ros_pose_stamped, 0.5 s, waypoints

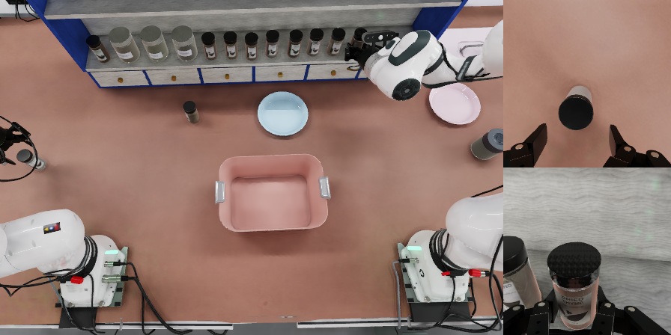R 688 -338 159, 86 13 -49, 15 -99 -1, 43. L 317 763 116, 1 -1 -100, 80 -59 2, 72. Camera -88 27 1045, 35 0 -94, -1 -100 -1
right_pose: {position: {x: 0.6876, y: -0.3384, z: 0.1594}, orientation: {x: -0.862, y: -0.062, z: -0.502, w: 0.040}}
right_gripper: {position: 0.0432}
left_pose: {position: {x: 0.3174, y: 0.7628, z: 0.1165}, orientation: {x: 0.893, y: 0.451, z: 0.004, w: 0.006}}
left_gripper: {position: 0.0718}

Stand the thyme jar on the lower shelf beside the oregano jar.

right_pose: {position: {x: 0.6905, y: -0.3357, z: 0.1572}, orientation: {x: -0.862, y: -0.066, z: -0.502, w: 0.037}}
right_gripper: {position: 0.0032}
left_pose: {position: {x: 0.3210, y: 0.7761, z: 0.1060}, orientation: {x: 0.895, y: 0.446, z: -0.001, w: -0.001}}
